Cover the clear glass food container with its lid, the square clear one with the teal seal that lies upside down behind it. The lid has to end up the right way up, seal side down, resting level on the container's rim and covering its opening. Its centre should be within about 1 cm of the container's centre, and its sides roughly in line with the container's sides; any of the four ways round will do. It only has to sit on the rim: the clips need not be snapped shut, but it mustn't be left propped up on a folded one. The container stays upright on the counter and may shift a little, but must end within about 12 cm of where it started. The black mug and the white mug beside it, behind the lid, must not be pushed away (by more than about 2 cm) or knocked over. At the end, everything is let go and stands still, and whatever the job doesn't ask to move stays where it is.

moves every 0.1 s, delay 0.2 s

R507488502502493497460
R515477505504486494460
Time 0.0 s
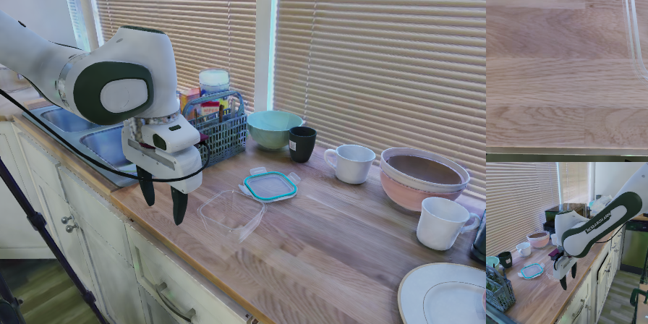C528 R459600378497600502576504435086e393483294

R527471508506480492460
R536469509507478491466
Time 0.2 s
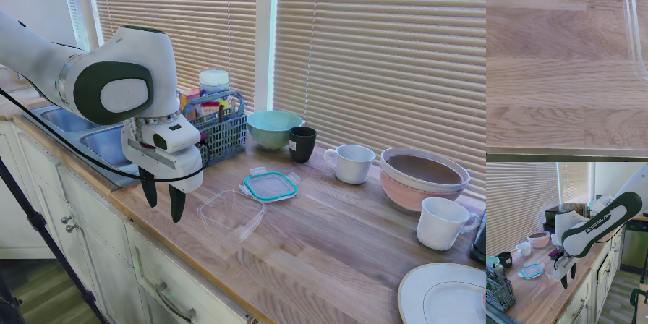C528 R460599379498600503579503438052e393483294

R542474509508478493479
R546480510507480494493
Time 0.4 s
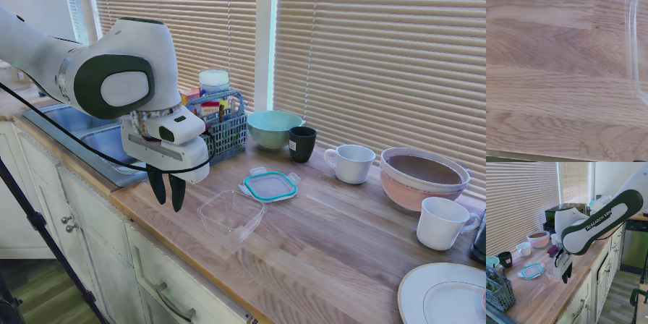C528 R465595381502600507585502447025e392483293

R545485512507482496500
R546490516506482497500
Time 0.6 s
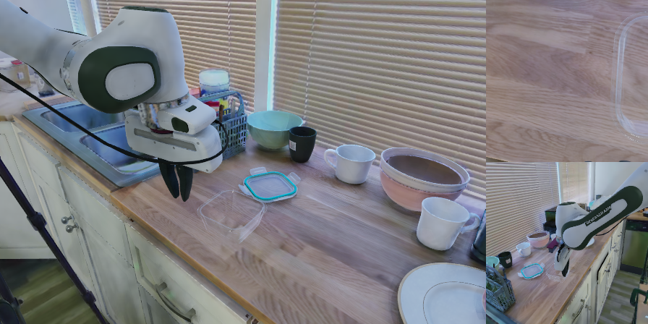C528 R471591382505599511590500456018e393483293

R546494519507483499500
R548496521507483499500
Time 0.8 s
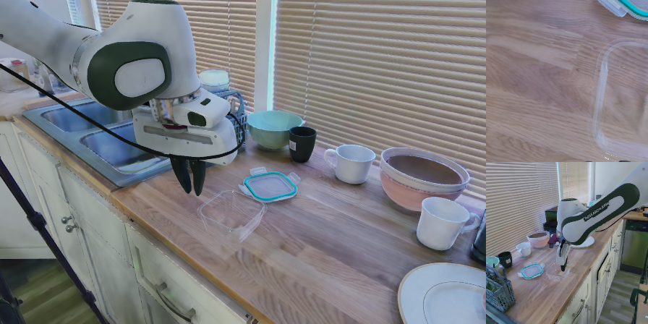C528 R478589382507599515593499463018e396483294

R549498522508482499500
R550500522508481499500
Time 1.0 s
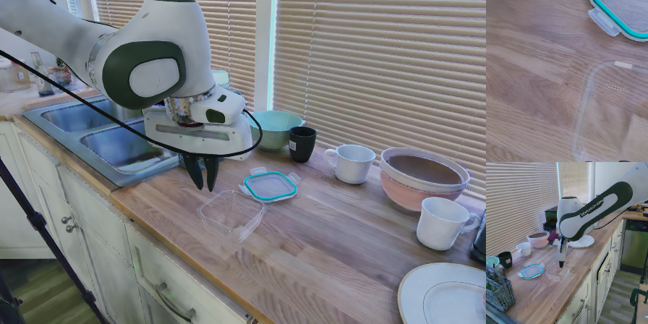C528 R484588384506598519596500471018e399483296

R544501520507483499500
R545504520507482500500
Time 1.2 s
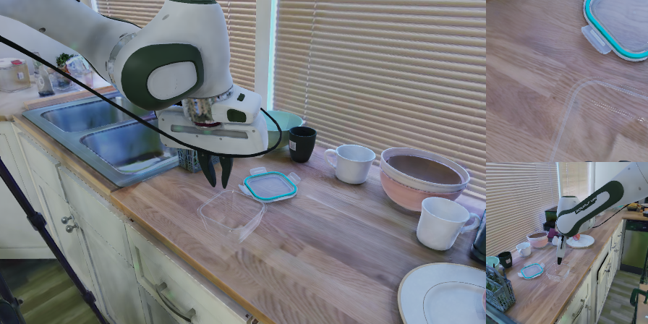C528 R491588386505597523598500479018e403484299

R546507521508481500500
R540507519507483500500
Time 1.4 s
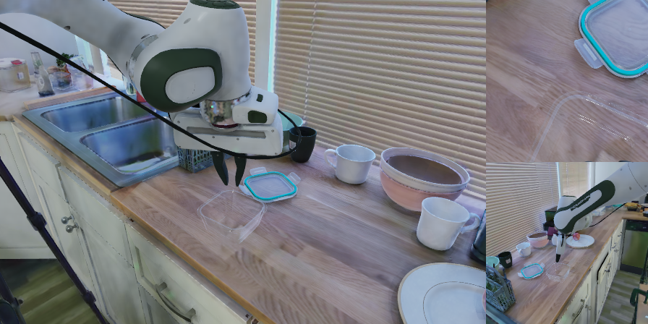C528 R497588388503596527599500487018e408485302

R542512517507483500500
R542515517508481501500
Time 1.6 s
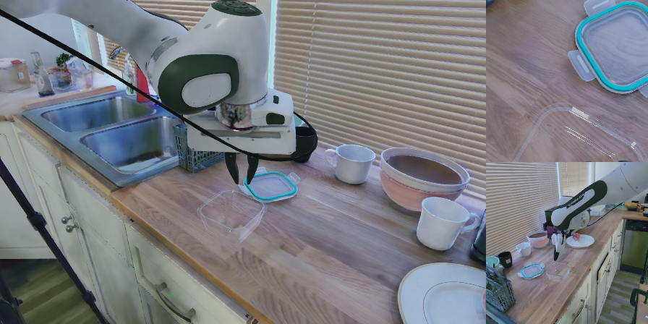C528 R503589391502595531600500496018e412486305

R537514514507483502500
R539518514507483502500
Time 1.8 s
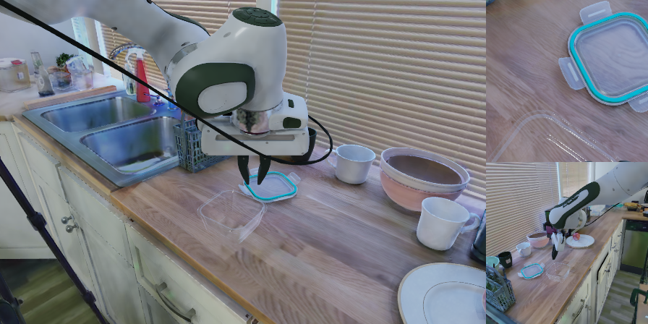C528 R508591393500594534600499504018e417488308

R538520515507483502500
R536520515507483502500
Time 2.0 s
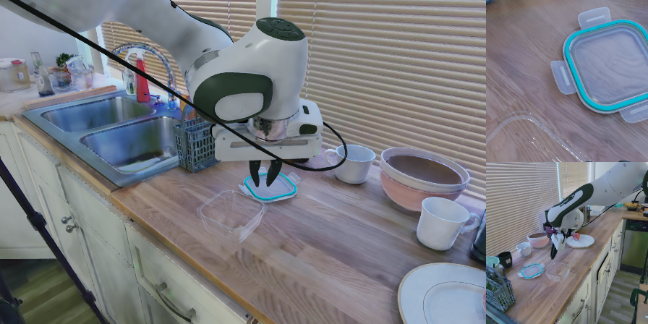C528 R514593394496593537599499511018e422490311

R527514513505487502500
R523513512505489502500
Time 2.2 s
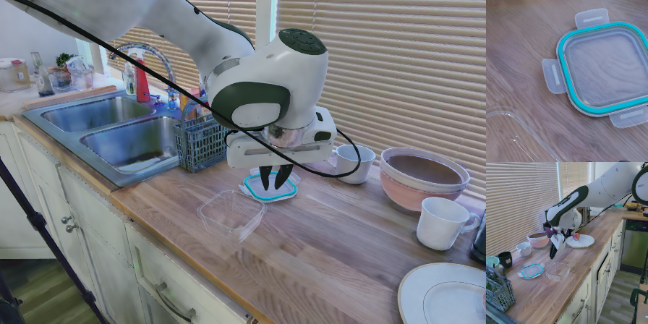C528 R518597395493592539598499519018e427493314

R518511512505490502500
R516510511505490503500
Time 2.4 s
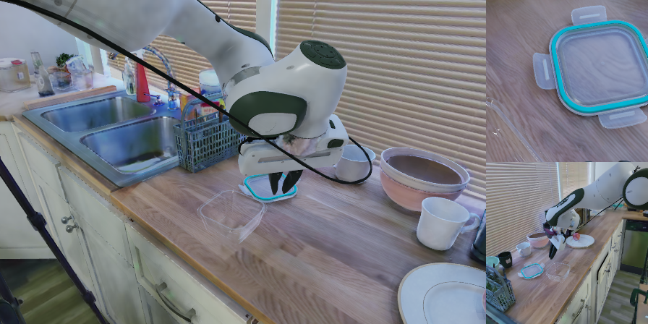C528 R522599396491591540597500523018e431496316

R514509510505491503500
R513508509505492502500
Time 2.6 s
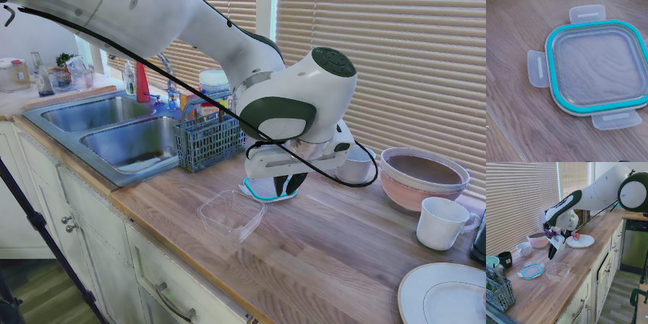C528 R524601397489590541596500527018e434498317

R512507508504493502500
R510505508504494502500
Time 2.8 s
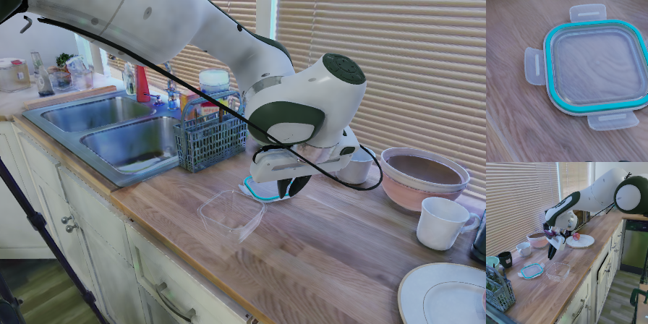C528 R526603397487590542595500530018e436500318

R509505508504494502500
R508504507504494502500
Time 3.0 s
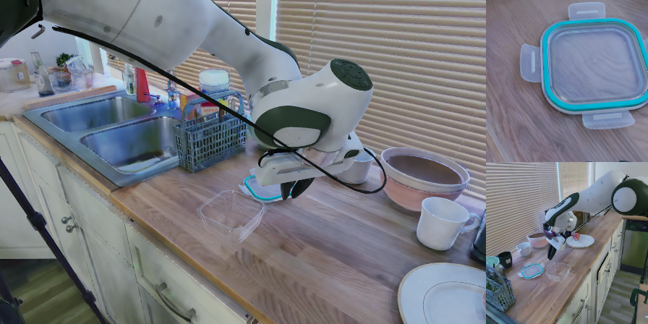C528 R527604398485589543595500532018e438501319

R507504506503495502500
R505502505503496502500
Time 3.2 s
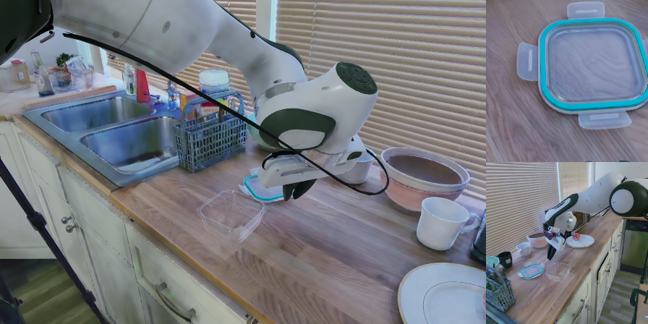C528 R528605398484589543594500534018e440502319

R503500505503497501500
R501499505503497501500
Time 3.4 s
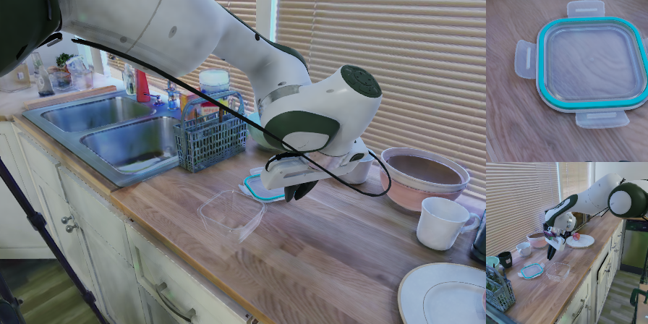C528 R529606399484589543594500535018e441503320

R500498504503498501500
R500498503502498501500
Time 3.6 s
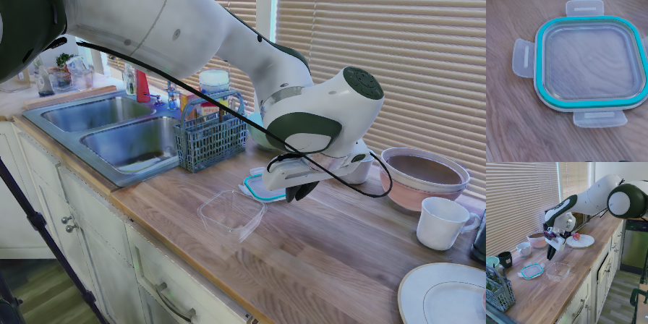C528 R530606399483589543593500536018e441504320

R501498503502498501500
R501498503502498501500
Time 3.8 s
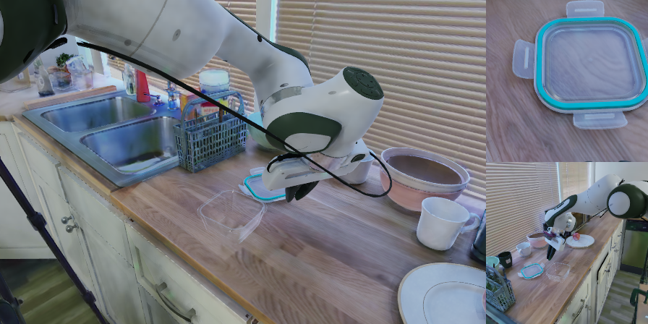C528 R530605399483588544593500536018e441504320

R501498503502498501500
R500499502502498501500
R500499502502498502500
R500499502502498502500
R501499502
R501499502
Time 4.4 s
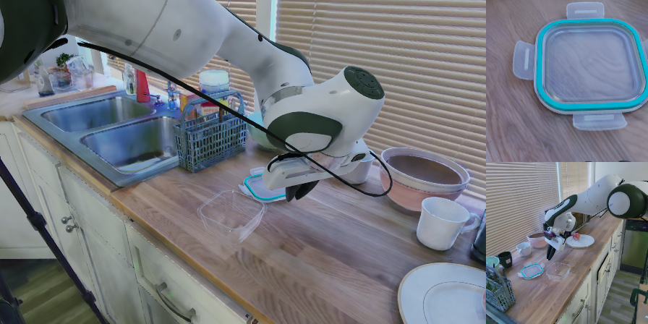C528 R530605399483588544593500536018e442504320

R500499502
R500499502
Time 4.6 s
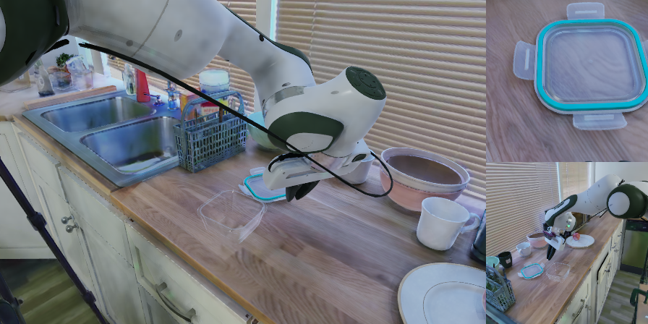C528 R530605399483588544593500536018e442504320

R500499502
R500499502
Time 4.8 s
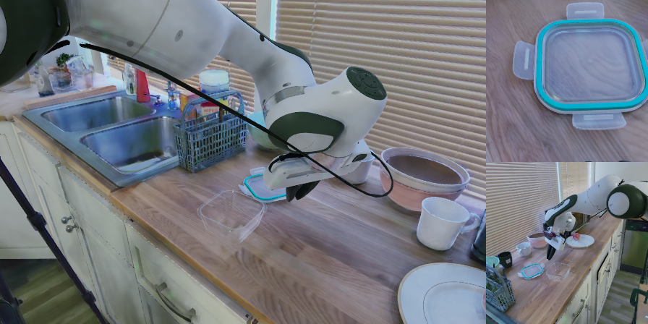C528 R530605399483588544593500537018e442504320

R498509506
R497517510
R497521511501498500500
R499522510
